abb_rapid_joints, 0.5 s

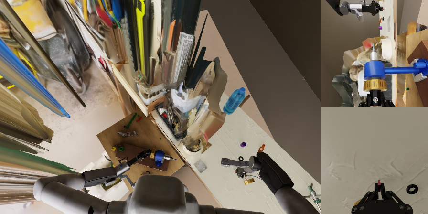R joints 16 103 -52 -110 18 19 49, 248 -454 26, 1 0 -100, 97 -23 1, 6. L joints -45 68 110 -107 41 7 47, 318 87 99, 58 -81 -1, -1 1 -100, 24. Camera 37 12 1202, 47 2 -88, 5 -100 1
T_ROB_R: MoveAbsJ [15.8,103.1,-51.7,-110.0,17.7,18.8,49.4], vmax, fine, tool0;
T_ROB_R: g_MoveTo 5.5;
T_ROB_L: MoveAbsJ [-44.8,67.9,110.0,-107.2,41.4,6.9,47.3], vmax, fine, tool0;
T_ROB_L: g_MoveTo 24.0;

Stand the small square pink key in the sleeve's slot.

T_ROB_R: MoveAbsJ [18.3,107.0,-51.0,-111.8,22.6,17.3,51.2], vmax, fine, tool0;
T_ROB_R: g_MoveTo 0.0;
T_ROB_L: g_MoveTo 0.0;
